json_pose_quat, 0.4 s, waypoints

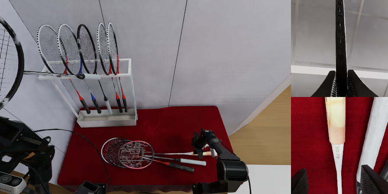R 243 -306 105, 3 8 -100, -100 0 -3, 50. L 12 280 902, -6 -15 99, -23 -96 -16, 10. Camera -120 1 1124, 62 1 -78, 0 -100 -2
{"right": {"position": [0.243, -0.306, 0.105], "rotation": [0.041, -0.705, 0.708, 0.018], "gripper": 0.050}, "left": {"position": [0.012, 0.280, 0.902], "rotation": [0.118, -0.021, -0.076, 0.990], "gripper": 0.010}}

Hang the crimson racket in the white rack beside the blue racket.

{"right": {"position": [0.239, -0.320, 0.093], "rotation": [0.019, -0.708, 0.706, 0.009], "gripper": 0.049}, "left": {"position": [0.026, 0.274, 0.902], "rotation": [0.114, -0.007, -0.080, 0.990], "gripper": 0.000}}
